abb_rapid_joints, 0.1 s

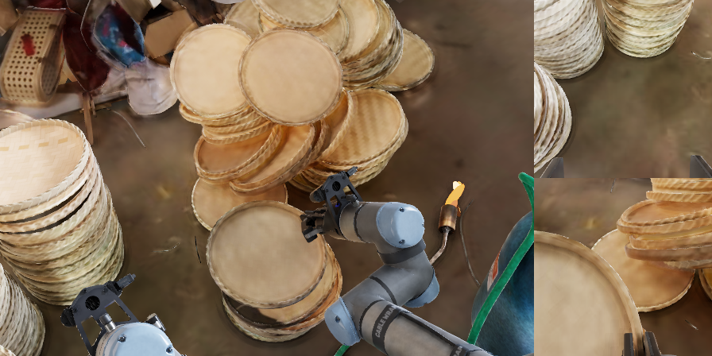R joints -90 -74 -140 -12 93 -3, 466 -341 236, 70 5 -71, 7 -100 0, 12. L joints -76 -53 -111 -76 83 12, 374 146 430, 50 0 -86, 1 -100 0, 88. Camera -93 210 1408, 47 -37 -80, -62 -79 0
T_ROB_R: MoveAbsJ [-90.4,-73.5,-140.1,-11.6,93.2,-3.1], vmax, fine, tool0;
T_ROB_R: g_MoveTo 12.0;
T_ROB_L: MoveAbsJ [-76.2,-53.5,-111.1,-75.9,83.4,11.6], vmax, fine, tool0;
T_ROB_L: g_MoveTo 87.6;

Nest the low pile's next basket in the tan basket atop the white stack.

T_ROB_R: MoveAbsJ [-84.9,-70.7,-131.8,-22.7,90.8,-0.7], vmax, fine, tool0;
T_ROB_R: g_MoveTo 0.0;
